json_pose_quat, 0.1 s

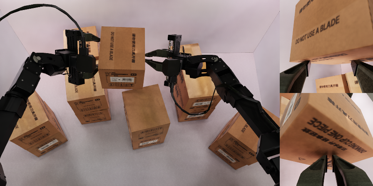R 443 -22 358, 39 86 -34, 72 -5 69, 6. L 441 128 378, 53 -62 -57, -71 4 -70, 69. Camera 11 1 985, 44 0 -90, 0 -100 0
{"right": {"position": [0.443, -0.022, 0.358], "rotation": [0.092, -0.450, -0.682, -0.569], "gripper": 0.006}, "left": {"position": [0.441, 0.128, 0.378], "rotation": [0.038, -0.517, 0.720, -0.461], "gripper": 0.069}}

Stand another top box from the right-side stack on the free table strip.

{"right": {"position": [0.357, 0.035, 0.359], "rotation": [0.128, -0.428, -0.675, -0.587]}, "left": {"position": [0.377, 0.140, 0.360], "rotation": [0.002, -0.501, 0.740, -0.448]}}
